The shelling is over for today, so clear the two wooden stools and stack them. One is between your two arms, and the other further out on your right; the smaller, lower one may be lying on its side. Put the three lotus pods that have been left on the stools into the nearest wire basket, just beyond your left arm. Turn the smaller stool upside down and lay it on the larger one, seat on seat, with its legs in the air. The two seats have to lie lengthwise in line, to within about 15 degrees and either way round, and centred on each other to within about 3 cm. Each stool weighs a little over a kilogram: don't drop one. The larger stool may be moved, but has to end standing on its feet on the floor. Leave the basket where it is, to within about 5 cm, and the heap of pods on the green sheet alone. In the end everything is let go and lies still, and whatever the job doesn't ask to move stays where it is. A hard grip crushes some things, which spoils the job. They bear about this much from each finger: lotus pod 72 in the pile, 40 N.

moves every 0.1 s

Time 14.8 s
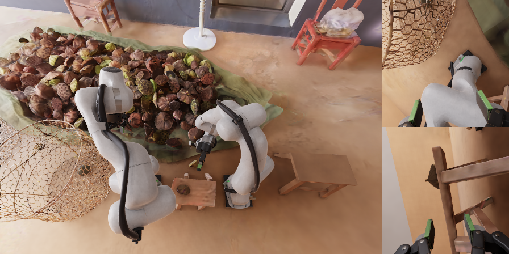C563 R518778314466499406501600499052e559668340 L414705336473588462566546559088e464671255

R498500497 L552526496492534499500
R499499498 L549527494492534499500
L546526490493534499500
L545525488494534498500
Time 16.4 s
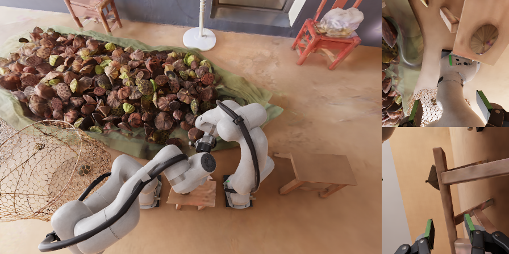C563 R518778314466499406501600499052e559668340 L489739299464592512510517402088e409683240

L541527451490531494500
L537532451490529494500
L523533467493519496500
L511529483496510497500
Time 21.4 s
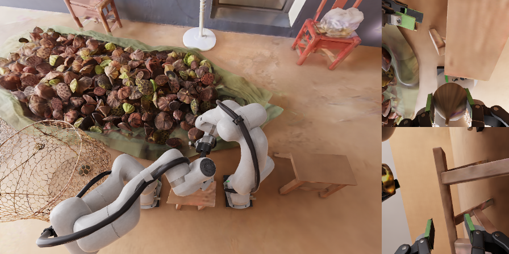C563 R518778314466499406501600499052e559668340 L493746301470595509512513402052e409682240

L462469559506472505490
L458469556505471505490
R498500495 L452469549505468505490
R496500490501499500500 L448470546505466506490
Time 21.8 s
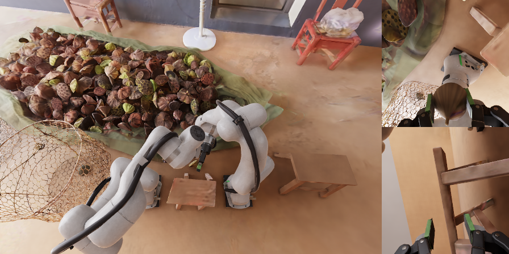C563 R517778313466499406501600499052e559667339 L475734323461592501554524419052e423681237

R492500479 L446471540504465506490
R488499471502499500500 L447471537503464505490
R487500467 L447471532502464504490
R488501468 L446471529501464504490e535476526
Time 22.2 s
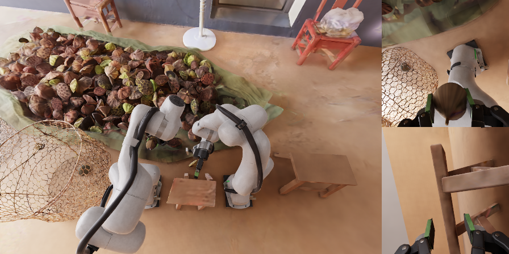C563 R513778301467501405501600501052e559665334 L452722338458589483586532460052e440676241

R491501475 L444471523501464503490e530476531
R493501479 L442470521501464502490
R495500486 L437468517501464501490
R496500490 L434467514500464501490
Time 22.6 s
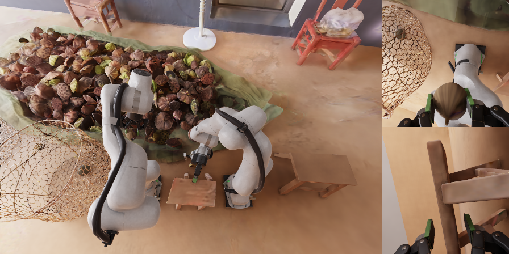C563 R510778293467501406501600501052e558664331 L426710346470589465593536511052e451666255

R498501495500499500460 L433468507500466500490
R499501498500500500460 L432470502500468499490
R499500500500500500460 L431473494501469499490
R499500500500500500460 L430476490501470499490
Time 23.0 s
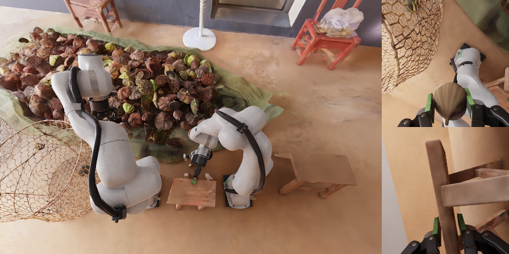C563 R510778292467501405501600501028e558664330 L397698345491590457576534554052e451658272

R500500500500500500468 L430484484501472498490
R500500500500500500477 L430490479502473498490
R500500500500500500477 L432502473502475499490
R500500500500500500477 L433510470502476499490
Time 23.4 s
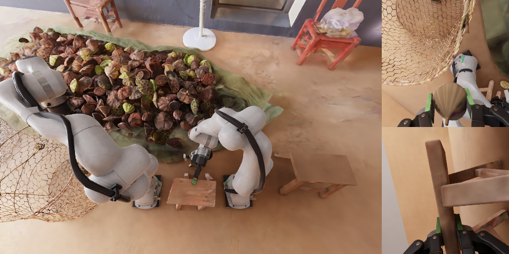C563 R510778292467501405501600501023e558663330 L367695334509591459549531581052e444653284

R500494500 L437523469502479499490
R500488500 L438530468502480499490
R500477500 L445540467502483500490
R500467500 L449545467503484500490
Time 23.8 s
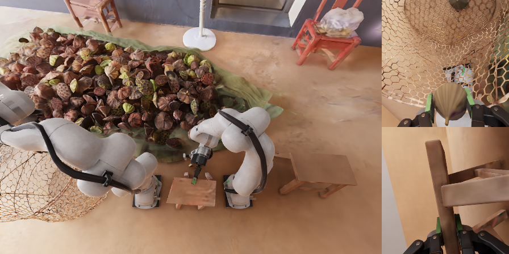C563 R510775293467504406502600503023e561661327 L343709319521592467524528593052e434652291

R500468499 L455552467503486501490
R501475500 L459555466504487501490
R501486500 L465560468504489502490
R501490500 L468562468504490502490
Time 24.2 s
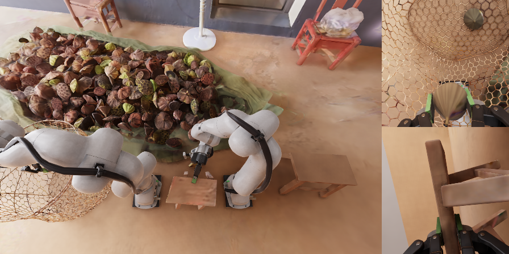C563 R510769293467504406502600503023e566657322 L327731304524594476505524597052e425652294

R501492500 L475568471503492502490
R501492500 L479571475503493501490
R500494500 L485575481503495501490
R500496500 L487576484502496502490
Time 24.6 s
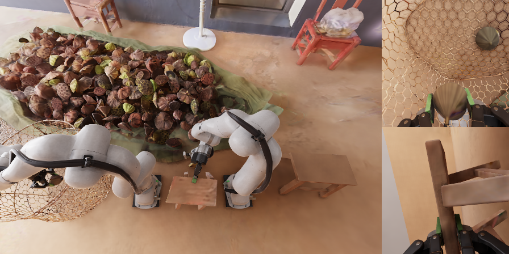C563 R510767293467502406501600501023e566657322 L319761293525595482495520598052e414654299

R500497500 L491578489502497502490
L493578491502497501490
L494577493
L495575496
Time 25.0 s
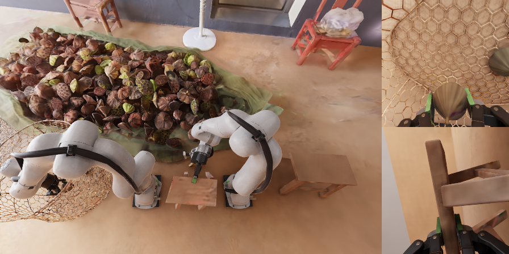C563 R510767293467501405501600501023e567657322 L317792289524596484492519598052e399660307

L497564501500499501490
L498553501
L499537500
L500528500
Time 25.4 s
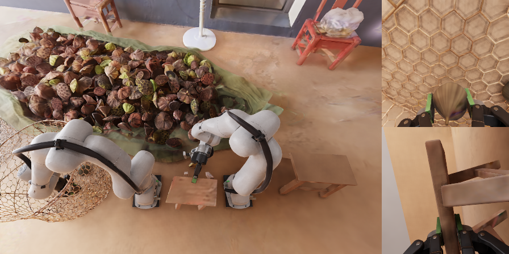C563 R510767293467501405501600501023e567657322 L316812289524596484491519598052e387668313

L499514501501500500520
L499505501501500500520
L499501501500500500520
L501501501500500500513
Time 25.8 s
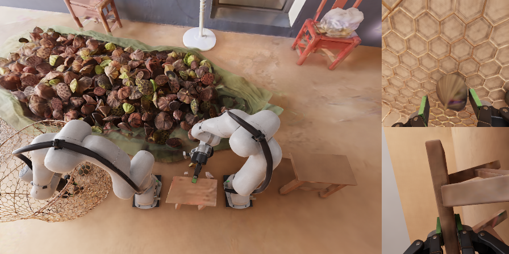C563 R510767293467501405501600501023e567657322 L316814289524596485491518598070e385669313

L501501501
hold
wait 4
R500491503501501500490 L500485501
R500481506501502499490 L500470501
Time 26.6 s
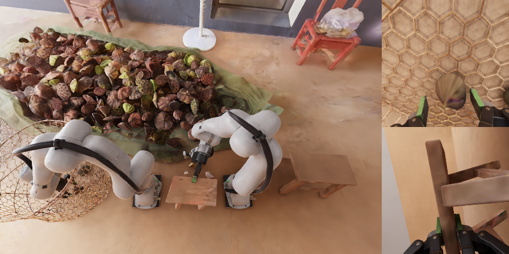C563 R510765293467502406501600501023e570656319 L316812289523596485491518598072e388668312

R502464530506509495490 L502444502500500500516
R505454550510516490490 L504431502500500500516
R513454568513523487490 L505424506499499500513
R519459567512524487490 L505424509
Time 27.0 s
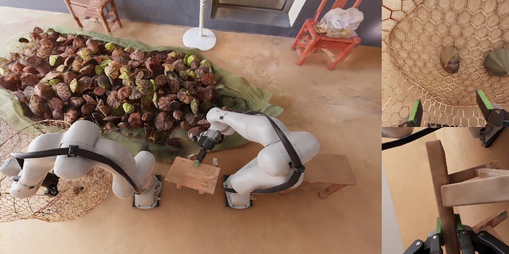C563 R513748315446520418518598513023e592652296 L316783291522596485490517598088e404658305

R526470564511526487490 L504427513498499500500
R529470566511528487490 L505427516
R539465562511530488490 L509428521498498501500
R544463557511530489490 L511429525498498501500
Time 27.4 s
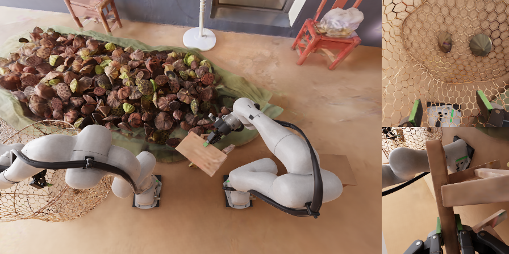C563 R528735341425543450542590515023e601660268 L319753299521596484487518597088e418653297

R550463551512532491490 L515433530498498502500
R554463548513533492490 L517436533498498502500
R557463540514534492490 L524440537498498502500
R558464534515534492490 L528443540498499502500
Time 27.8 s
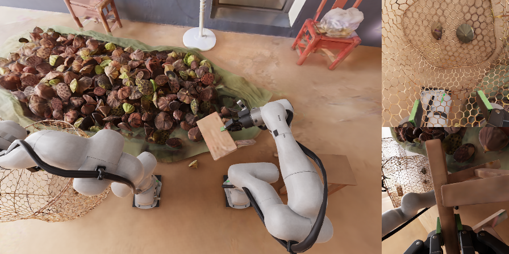C563 R552721358419559497558581506023e593676242 L327727314518597483484520597088e429652292

R560468527514534490490 L535449541499500503500
R561471522514534488490 L539452541499500503500
R561477515511533486490e439540481 L547459541500501502500
R562479512509534485490e437535492 L550464541500503502500
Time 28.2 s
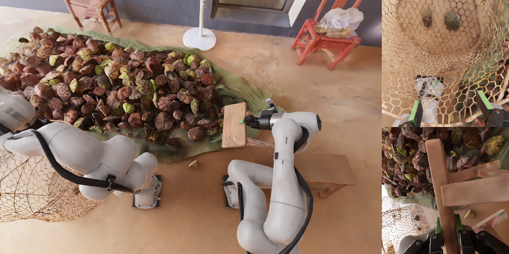C563 R577713364441569541571569486023e571693230 L344708332514598483486519597088e438652287

R564484505505534483490 L556474541500505502500
R564485501503534481490 L559479538500505503500
R563487495500533481490 L564488536500507502500
R564487491497532482490 L565492534500509502500
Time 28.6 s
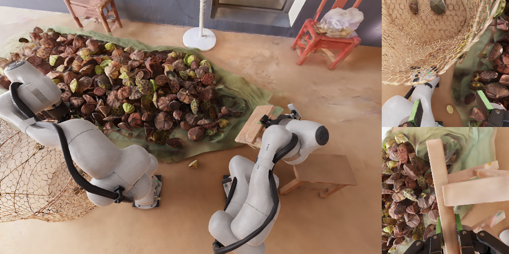C563 R603711361485581557571549449023e547703235 L369700349508598482495519598088e447655280

R567489483493531483490 L568499530501510502500
R569487478490531483490 L569502527501510503500
R570486469487530485490 L571508520501512502500
R571486464484528487490 L571512518501513502500e511512473
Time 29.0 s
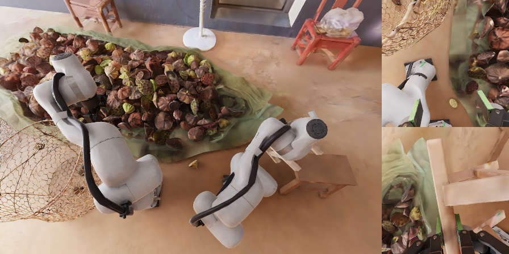C563 R630711348524590537546523414023e531698251 L399701360502598482512518598088e454659272

R569485456483525491490 L571517513502514501500e508514471
R565484452482522494490 L571519510503515501500
R560486447484520498490 L570523504502515501500
R557489444485519501490 L569526502502515501500
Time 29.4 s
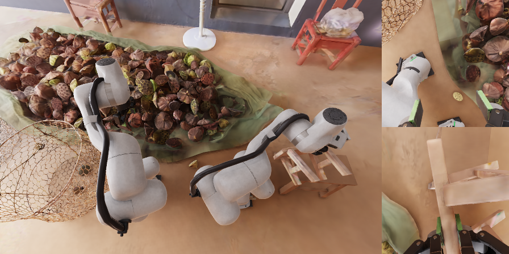C563 R654710324532595502513497401023e530682271 L428709363497599485534515593088e457665260

R553496440488518503490 L569530498502515501500
R551499438489517503490 L568532494503515500500
R545507437492517502490 L565536489503514500500
R543513437493518502490 L562539488502514499500
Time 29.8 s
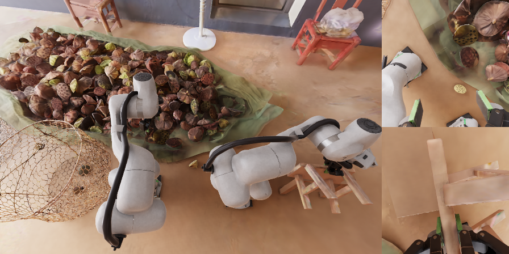C563 R671715296519596480484483403023e541667285 L457723360494599489554512583088e455672250

R540522438495519501490e535475515 L559543484502513499500
R539526439496519500490e540476512 L558545483502512499500
R536532441498518498490 L554548479503510499500
R532535441499518497490 L552551478503509499500
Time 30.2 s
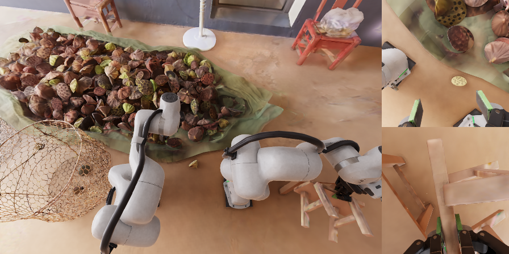C563 R682731269507596473455479413023e557658290 L481742352494600493568509572088e451677242

R529540441499519496490 L547554478503508498500
R528543443498519496490 L545556477503507498500
R526546444498518495490 L542558476503506497500
R525546445498517495490 L540560475502506497500
